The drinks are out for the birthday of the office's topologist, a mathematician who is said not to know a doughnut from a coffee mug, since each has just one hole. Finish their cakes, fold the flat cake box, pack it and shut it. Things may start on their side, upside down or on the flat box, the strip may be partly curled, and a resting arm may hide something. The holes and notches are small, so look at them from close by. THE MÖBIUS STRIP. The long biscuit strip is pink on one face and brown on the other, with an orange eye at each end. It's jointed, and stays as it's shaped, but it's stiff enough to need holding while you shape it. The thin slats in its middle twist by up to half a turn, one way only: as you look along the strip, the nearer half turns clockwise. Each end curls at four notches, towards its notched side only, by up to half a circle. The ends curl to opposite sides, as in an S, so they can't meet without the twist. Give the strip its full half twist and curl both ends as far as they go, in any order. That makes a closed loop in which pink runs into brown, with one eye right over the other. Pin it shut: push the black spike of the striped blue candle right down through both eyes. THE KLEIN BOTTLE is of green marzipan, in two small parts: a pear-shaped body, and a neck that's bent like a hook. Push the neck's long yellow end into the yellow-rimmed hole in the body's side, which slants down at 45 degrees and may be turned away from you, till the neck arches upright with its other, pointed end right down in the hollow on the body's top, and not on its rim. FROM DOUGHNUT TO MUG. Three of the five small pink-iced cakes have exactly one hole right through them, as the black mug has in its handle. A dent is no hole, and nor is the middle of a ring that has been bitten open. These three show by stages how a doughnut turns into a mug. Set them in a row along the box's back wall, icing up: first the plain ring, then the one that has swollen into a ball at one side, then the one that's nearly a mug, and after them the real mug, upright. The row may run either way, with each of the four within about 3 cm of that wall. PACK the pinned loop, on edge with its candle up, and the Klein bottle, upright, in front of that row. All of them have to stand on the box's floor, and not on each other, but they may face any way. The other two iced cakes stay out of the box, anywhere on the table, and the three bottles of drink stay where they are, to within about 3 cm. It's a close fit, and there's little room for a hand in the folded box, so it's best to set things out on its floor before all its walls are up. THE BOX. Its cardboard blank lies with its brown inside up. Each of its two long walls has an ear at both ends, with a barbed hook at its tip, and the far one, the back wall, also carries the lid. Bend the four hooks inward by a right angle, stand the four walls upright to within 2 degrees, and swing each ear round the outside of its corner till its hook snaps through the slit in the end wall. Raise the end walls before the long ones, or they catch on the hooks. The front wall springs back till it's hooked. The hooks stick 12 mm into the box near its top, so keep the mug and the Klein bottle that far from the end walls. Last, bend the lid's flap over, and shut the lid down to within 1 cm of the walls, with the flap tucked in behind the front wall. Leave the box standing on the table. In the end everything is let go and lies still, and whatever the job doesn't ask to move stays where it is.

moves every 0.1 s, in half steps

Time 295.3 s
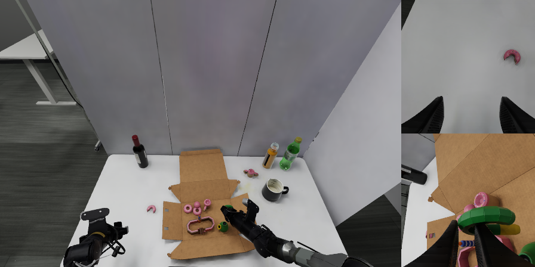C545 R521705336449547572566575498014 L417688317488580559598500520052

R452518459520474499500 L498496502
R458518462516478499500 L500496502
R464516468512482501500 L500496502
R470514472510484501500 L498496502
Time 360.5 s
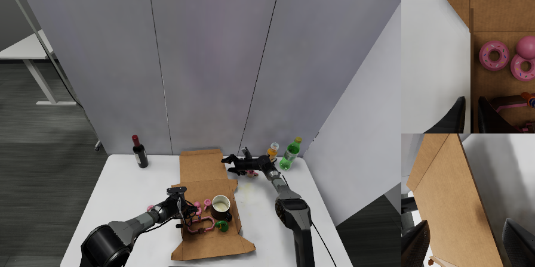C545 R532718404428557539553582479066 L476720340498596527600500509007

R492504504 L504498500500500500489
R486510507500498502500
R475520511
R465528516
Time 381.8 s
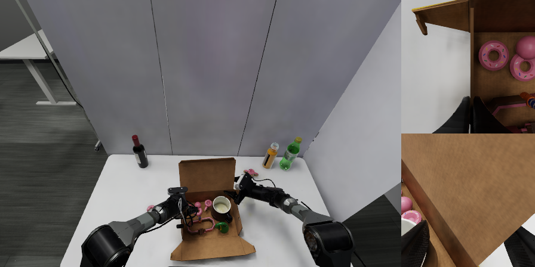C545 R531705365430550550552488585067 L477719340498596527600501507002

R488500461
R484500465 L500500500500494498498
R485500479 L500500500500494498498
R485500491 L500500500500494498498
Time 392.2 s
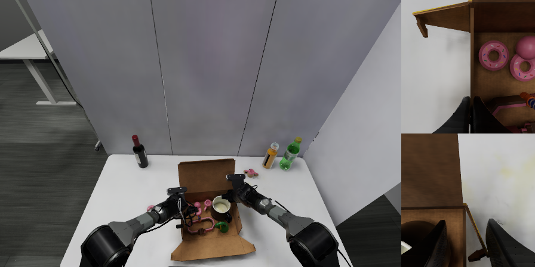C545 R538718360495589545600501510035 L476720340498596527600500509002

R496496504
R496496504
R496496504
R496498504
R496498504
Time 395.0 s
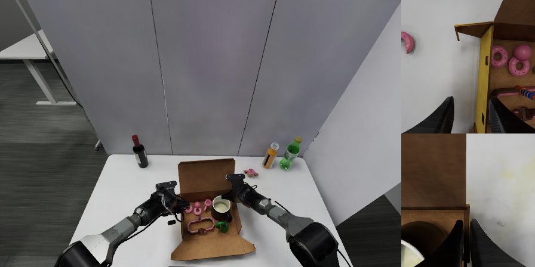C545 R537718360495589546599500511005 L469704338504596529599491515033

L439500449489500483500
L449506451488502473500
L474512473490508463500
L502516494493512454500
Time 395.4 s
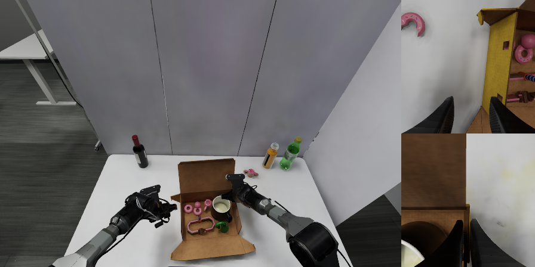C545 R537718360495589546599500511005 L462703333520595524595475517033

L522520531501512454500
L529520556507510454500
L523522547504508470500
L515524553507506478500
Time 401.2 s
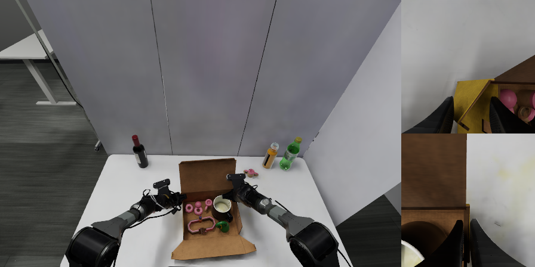C545 R538718360496589546600500510005 L473718356529583547593463509033

R496500498 L520502499502504542500
R496500498 L516504501503502546500
R496500498 L514504503503500546500
R496498498 L512502505504500542500
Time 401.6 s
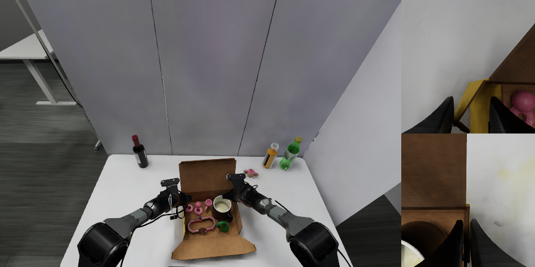C545 R538718360496589546600500510005 L473719357507588546599488509033

R496500498 L514502507506500536500
R496500498 L514500505505502522500
R496500498 L514500503505502510500
R496500498 L516500501
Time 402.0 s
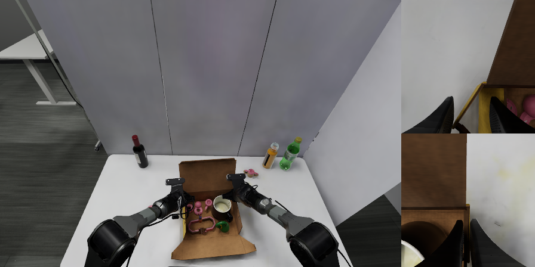C545 R538718360496589546600500510005 L473719357495588547600501509033

R496500498 L516502501
R496500498 L516502501
L516502499
L516502499
L516502499
L516502499
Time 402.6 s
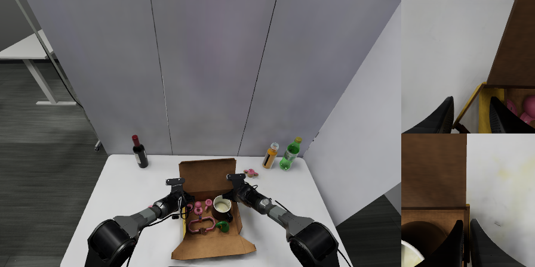C545 R538718360496589546600500510005 L473719357495588548600501510033

L516502499
L514502499
L514502499
L514502499
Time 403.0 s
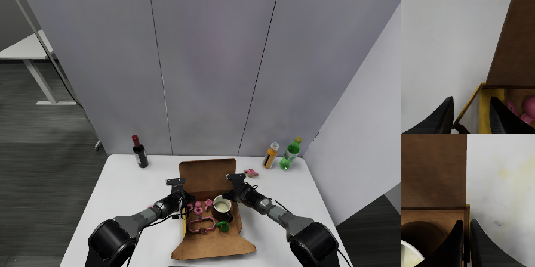C545 R538718360496589546600500510005 L473719357494588548600501510033

L514502499
L514502499
L514502499
L512502499
L510500499
L508500500
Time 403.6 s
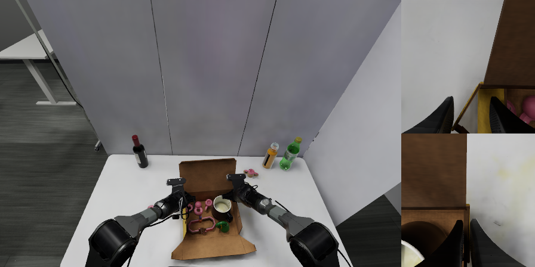C545 R538718360496589546600499509005 L474719358494587548600501509033

L508500500
L508500500
L508500500
L508500500
L508500500
L506500500
hold
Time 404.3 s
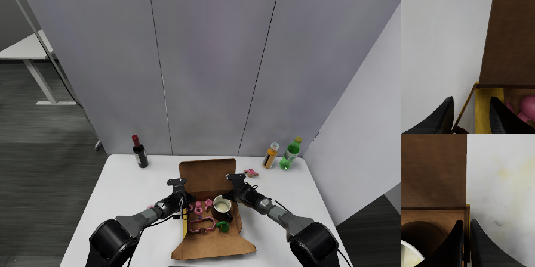C545 R538718360496589546600499509005 L475719358495587548600501508033

hold
L498498502500500500467
L494498504500500500467
L488496507500498500481
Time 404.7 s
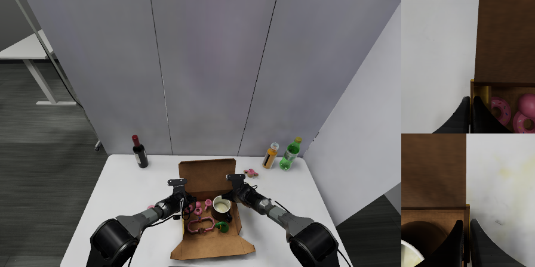C545 R538718360496589546600500509005 L475720357496588548600501508002

L490494509
L490494507
L490494507
L490494507
L492494506
L490494507
L490494507
L492494506
L490494507
L490494507
L490494507
L490494507
L490494507
L490494507
L490494507
L490494507
L494492504500498500514
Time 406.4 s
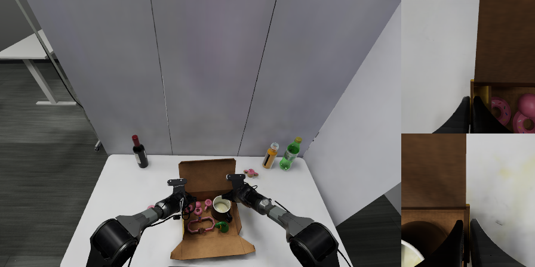C545 R538718360496589546600500509005 L475720357496588548600501507004

L498488500500500500506
L500480496
L500472494
L498458492
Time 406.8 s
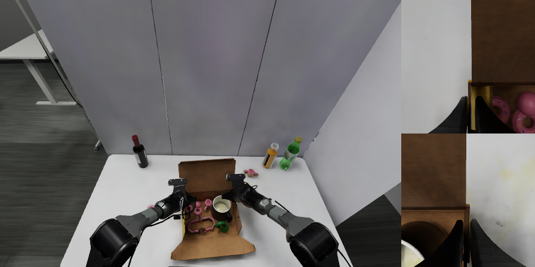C545 R538718360495589546599500510005 L475720357496588547600501506006

L499446490
L502438492
L502438492
L500452496
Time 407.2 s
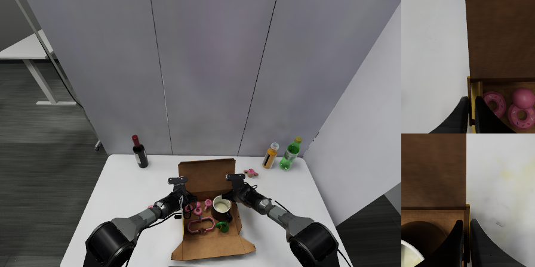C545 R538718360495589546599500511005 L477714356496588547600501506006

L498462498
L488478499
L478488497500494504500
R504500500 L478488497500492504500
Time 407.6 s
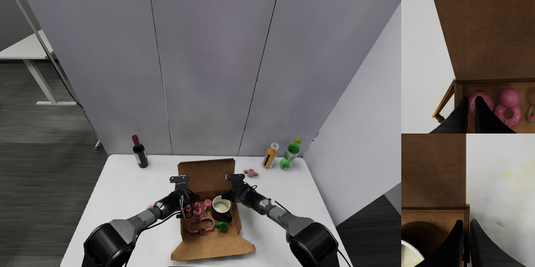C545 R537718360495589546599500511005 L479712356499588548600499504006

R504500500 L476488497500492504500
R504500502 L476488497500492504500
R504500502 L474488497498492504500
R504500500 L474488497500492504500
R504500500 L474488497500492504500
R504500500 L474488499500492504500
R504500500 L474490497498492504500
R504500500 L474490497498492504500
R504500500 L464486498500492504500
R504500500 L454484499500492504500
R504500502 L450484499498492506500
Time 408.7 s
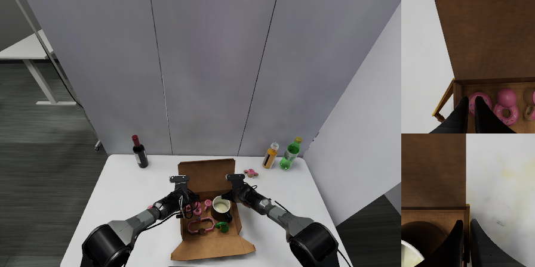C545 R537718360495589546599500510005 L479710356501587549600497503006

L452490497498490506500
L458494494496490506500
L462496494496490506500
L470496494496492506500
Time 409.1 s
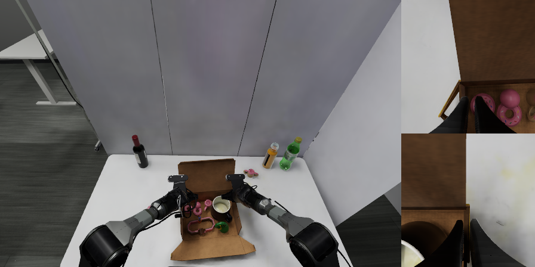C545 R537718360495589546599500510005 L478710356501587549600498503006

L476498493496492506500
L478498493496490506500
L480500495496490506500
L482500495496490506500
L482504495496490506500
L478504495496490506500
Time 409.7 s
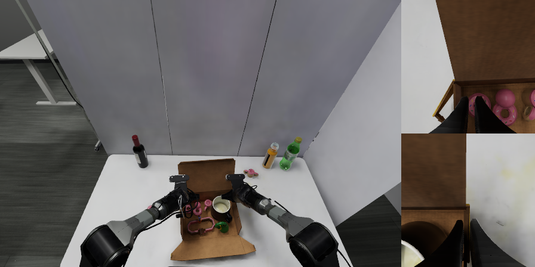C545 R537718360495589546599500510005 L479710356501587549600497503006

L474504495496490508500
L472502498496490508500
L472502498496492508500
L470500498496492508500
L470500498496492508500
L470500498496492508500
L470500498496490508500
L470500498496490508500
L470502498496490508500
L470502498496492508500
L470502496496492508500
L470502498496492508500
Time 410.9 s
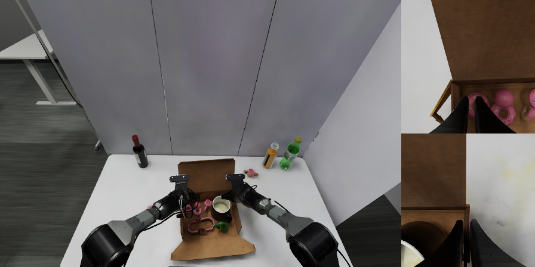C545 R537718360495589546599500510005 L480710356502587549600496504006

L461504486496490502494
L453506477494488496494
L444508463491488490500
L439504455491488482500
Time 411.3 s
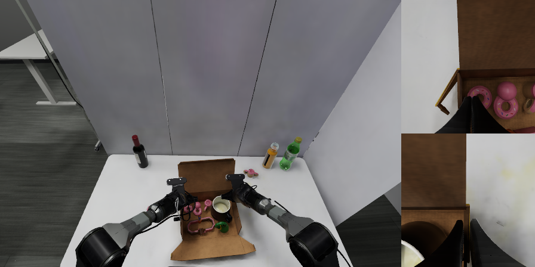C545 R537718360495589546599500510005 L477711352505588547600491505000

L439506451493488482500
L443510453493488482500
L454508469493490490500
L461514476496492494500
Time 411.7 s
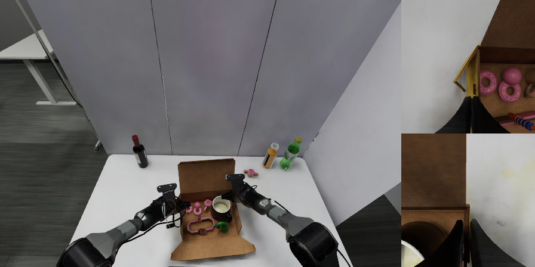C545 R537718360495589546599500510005 L473712346514588546598481507000

L465522480496492496500
L467520484496492498500
L469520488496492502500
L473518491496492502500
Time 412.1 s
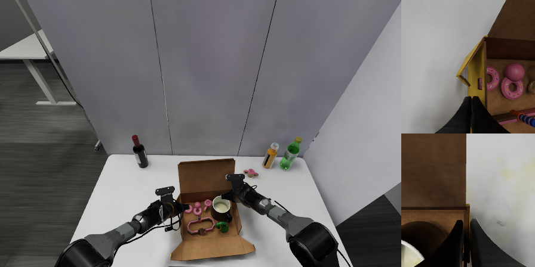C545 R537718360495589546599500510005 L472715345517587546597477507000

L473520491494492504500
L472522494494492504500
L471526492494494506500
L471530492494494508500
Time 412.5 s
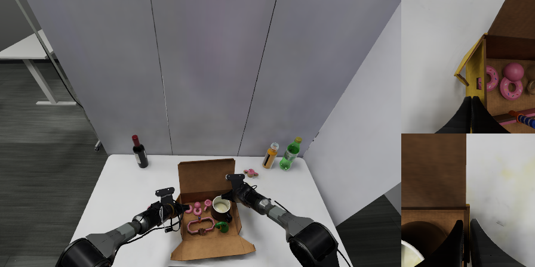C545 R537718360495589546599500510005 L473717345518587546597476508000

L471530492494494508500
L469524492494494508500
L469518492494494508500
L469514492492494508500
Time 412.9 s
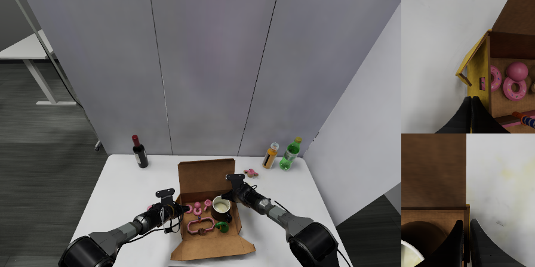C545 R537718360495589546599500511005 L473719345518587547597476507000

L469512492492492508500
L471512492492492508500
L471512492494492508500
L470512494494492508500
L470510494494494508500
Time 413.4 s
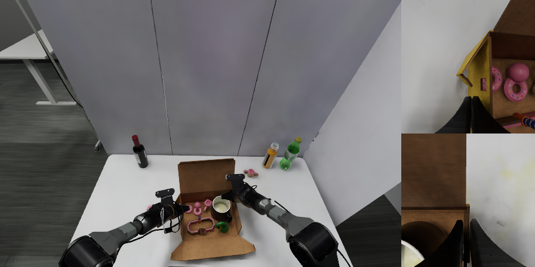C545 R537718360495589546599500511005 L472719345518587547597476508000

L471510492492494508500
L471510492492494508500
L471510492492494506500
L471510492492494506500
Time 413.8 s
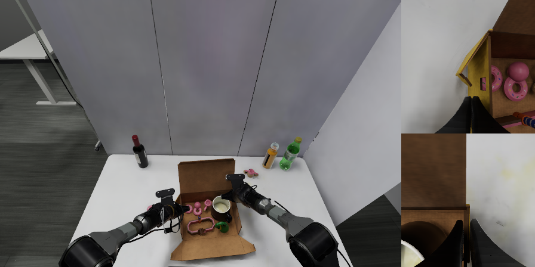C545 R537718360495589546599500511005 L473719345518587546597476507000

L471510492494492506500
L471510492494492506500
L472510494494492506500
L469510492494494508500
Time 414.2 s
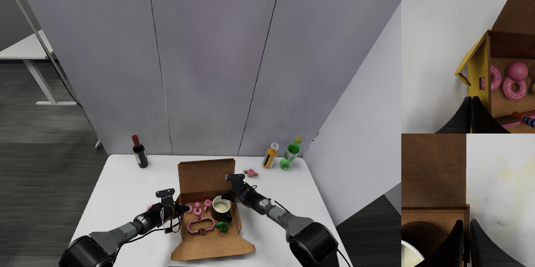C545 R537718360495589546599500511005 L473719345518587546597476507000

L469510492494494508500
L470514496494494508500
L468516500494492508500
L468518504492492508500
L468518508494492508500
L470514510494492506500
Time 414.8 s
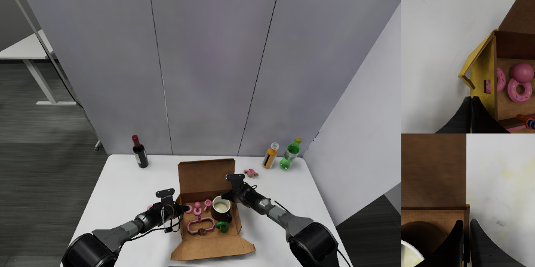C545 R537718360495589546599500511005 L472721346517587546597477508000

L473508512496492506500
L473504514496494506500
L473504514496494506500
L472504510494494506500
